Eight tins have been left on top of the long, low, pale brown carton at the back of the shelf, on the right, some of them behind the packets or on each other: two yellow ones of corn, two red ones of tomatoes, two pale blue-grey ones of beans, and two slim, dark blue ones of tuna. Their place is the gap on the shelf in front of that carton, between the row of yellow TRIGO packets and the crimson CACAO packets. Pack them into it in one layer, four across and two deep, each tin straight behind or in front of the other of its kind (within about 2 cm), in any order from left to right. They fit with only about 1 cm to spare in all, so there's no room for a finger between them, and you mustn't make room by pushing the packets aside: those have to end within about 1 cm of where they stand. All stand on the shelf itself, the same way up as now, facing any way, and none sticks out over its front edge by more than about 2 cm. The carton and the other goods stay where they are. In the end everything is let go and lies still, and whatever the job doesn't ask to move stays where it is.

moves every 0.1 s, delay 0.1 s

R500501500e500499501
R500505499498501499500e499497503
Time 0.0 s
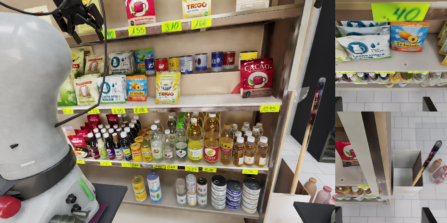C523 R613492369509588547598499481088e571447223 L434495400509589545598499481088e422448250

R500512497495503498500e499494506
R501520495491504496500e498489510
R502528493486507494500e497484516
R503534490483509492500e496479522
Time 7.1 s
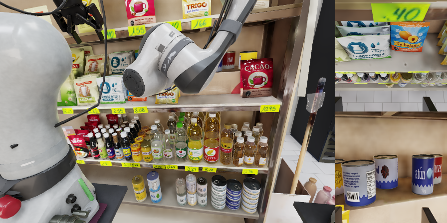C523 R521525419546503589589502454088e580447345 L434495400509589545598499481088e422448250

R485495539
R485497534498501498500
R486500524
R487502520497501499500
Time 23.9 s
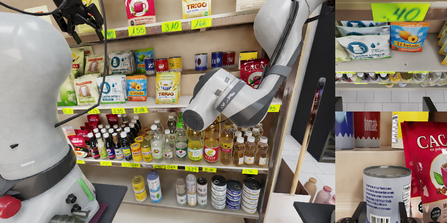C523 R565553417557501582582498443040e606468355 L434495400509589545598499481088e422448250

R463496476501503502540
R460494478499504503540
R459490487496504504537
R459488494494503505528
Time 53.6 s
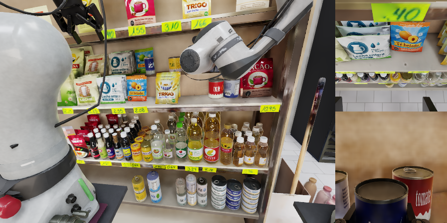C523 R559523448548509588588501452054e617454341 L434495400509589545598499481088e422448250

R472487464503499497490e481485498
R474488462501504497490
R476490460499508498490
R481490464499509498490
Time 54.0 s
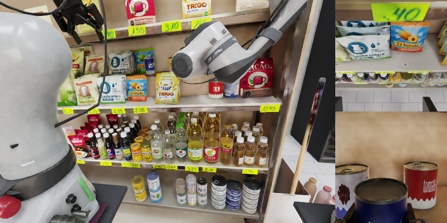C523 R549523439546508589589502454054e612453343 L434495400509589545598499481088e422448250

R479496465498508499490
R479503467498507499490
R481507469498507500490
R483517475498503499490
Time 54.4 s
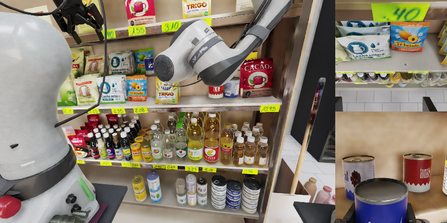C523 R540525429549510586587501450054e604455347 L434495400509589545598499481088e422448250

R486526481499499499490
R491530486500497498490
R498531492501496498490
R501527498502496497490
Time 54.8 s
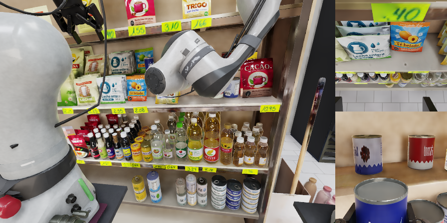C523 R534536423547513587588501452054e598459352 L434495400509589545598499481088e422448250

R503522501502496497490
R503517503502496498490
R502508503502497498490
R502503504502498498490
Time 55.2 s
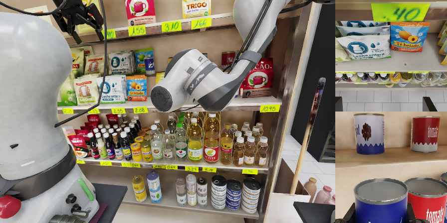C523 R534547422544513589589500455054e597464355 L434495400509589545598499481088e422448250

R502500505502498498490
R502499505503499498490
R503498506503499498490
R503498506
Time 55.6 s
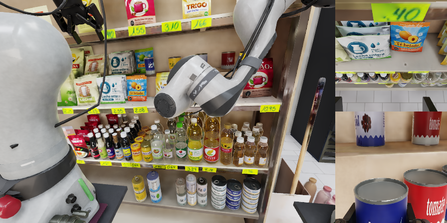C523 R535550422543513589590500456054e596465356 L434495400509589545598499481088e422448250

R502498507
R503501506
R504502505
R504502504
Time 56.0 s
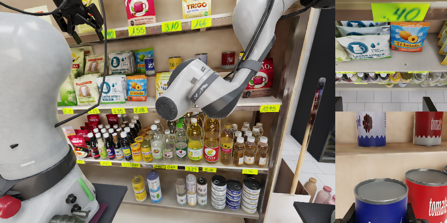C523 R535551423543511590590500457054e596466356 L434495400509589545598499481088e422448250

R504502503
R504502503
R504502502
R504502502
R504502502
R504502502
R504502502
R504502502
R504502501
R503502501
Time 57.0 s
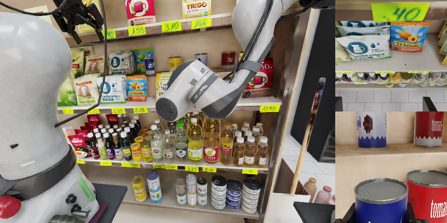C523 R535551424543510590590500457054e595466356 L434495400509589545598499481088e422448250

R503502500
R503502500
R503502500499500500517
R503502500499500500517
R503502500499500500517
R503500500499500500512
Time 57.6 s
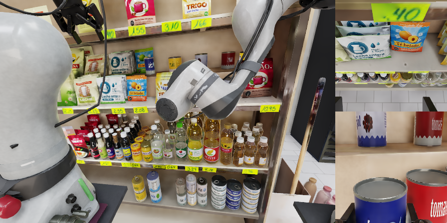C523 R535551424543510590590500457063e595466356 L434495400509589545598499481088e422448250

R501496500
R500494500
R500494500
R500494500
R500495500
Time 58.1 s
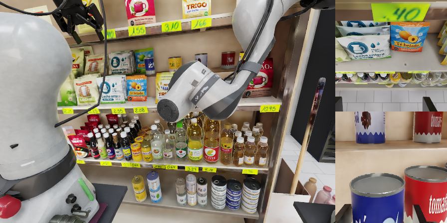C523 R536552424543511590590500457071e595466356 L434495400509589545598499481088e422448250

R501496500
R501497500
R501498499
R495502486
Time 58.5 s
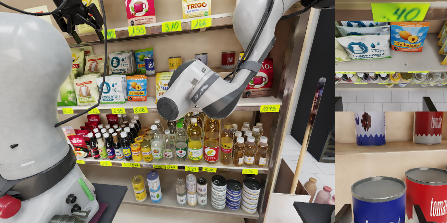C523 R535551425543511590590501457071e596466356 L434495400509589545598499481088e422448250

R488506473
R483514465
R480521462
R485519472
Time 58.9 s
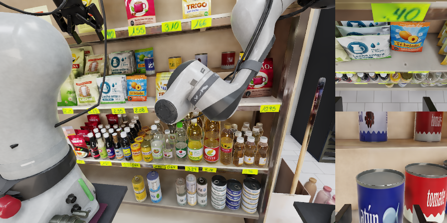C523 R533553419541512590591499458071e594466357 L434495400509589545598499481088e422448250

R493517482502502500500
R502512497502503500461
R507509507502504501461
R511506516502504501463
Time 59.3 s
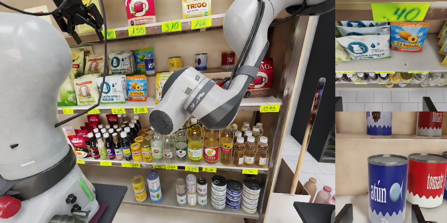C523 R529556414540511591591498459064e589469358 L434495400509589545598499481088e422448250

R513506522502503501473
R510506518501502501482
R508506520501500501492
R506505519
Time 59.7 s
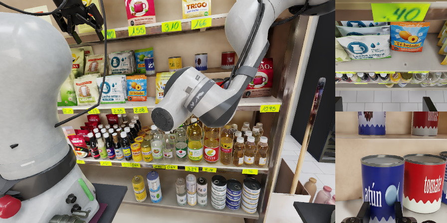C523 R533556418544511589590499456031e591469358 L434495400509589545598499481088e422448250

R505504520
R504503517
R503502516
R502501514
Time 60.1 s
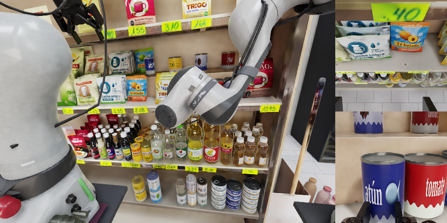C523 R535557422544512589590500456031e593469358 L434495400509589545598499481088e422448250

R502501514
R502501514
R503502515
R502502513
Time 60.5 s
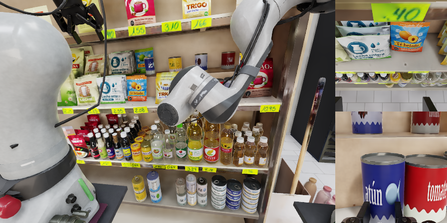C523 R537557424544512589590500456031e594468357 L434495400509589545598499481088e422448250

R500502510
R499502508
R498502506
R498502506
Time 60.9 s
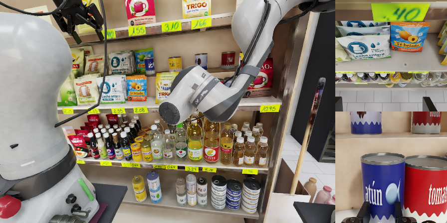C523 R537557426544512589590500456031e595468357 L434495400509589545598499481088e422448250

R498502506
R498502505
R498502503
R497501501
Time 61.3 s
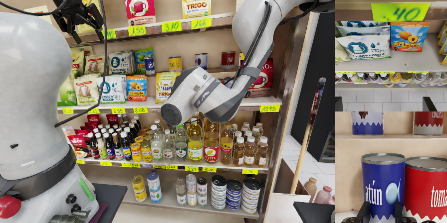C523 R538557427543511590590500457031e595468357 L434495400509589545598499481088e422448250

R497501500
R497501499
R498501499
R499501499
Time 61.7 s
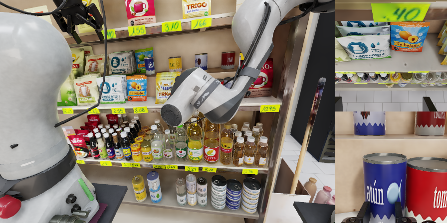C523 R537557427542510590590499457031e595468357 L434495400509589545598499481088e422448250

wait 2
R501502499
R501502499e491492497
Re481481493
Re471471489
